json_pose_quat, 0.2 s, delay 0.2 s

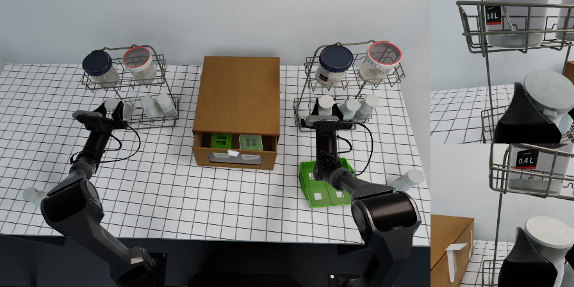R 513 -221 205, 99 -2 11, -3 -100 8, 41. L 476 459 210, 100 -9 -3, -9 -100 -1, 41. Camera 1 7 915, 44 12 -89, 10 -99 -9
{"right": {"position": [0.513, -0.221, 0.205], "rotation": [0.039, 0.667, 0.019, 0.744], "gripper": 0.041}, "left": {"position": [0.476, 0.459, 0.210], "rotation": [0.026, 0.715, -0.035, 0.697], "gripper": 0.041}}

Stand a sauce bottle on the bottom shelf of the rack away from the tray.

{"right": {"position": [0.549, -0.237, 0.198], "rotation": [0.031, 0.699, -0.015, 0.714], "gripper": 0.000}, "left": {"position": [0.511, 0.452, 0.198], "rotation": [0.037, 0.714, -0.062, 0.697], "gripper": 0.000}}
